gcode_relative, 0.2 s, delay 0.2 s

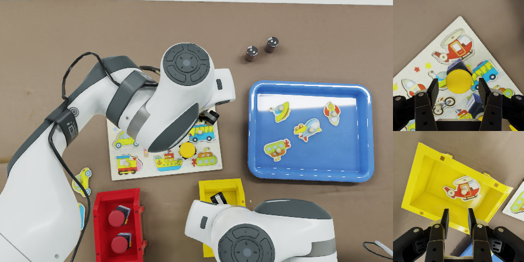R 323 -90 110, -3 -4 -100, 88 48 -4, 30. L 582 -1 85, 0 -1 -100, -57 -82 1, 59. Camera 423 -11 867, 14 0 -99, 0 -100 1

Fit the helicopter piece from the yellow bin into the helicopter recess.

T1 G91 G1 X-0.6 Y-0.2 Z-17.1 A-0.1 B0.1 C0.2 S29.9
T2 G91 G1 X0.0 Y0.0 Z0.0 A0.0 B0.0 C0.0 S58.6
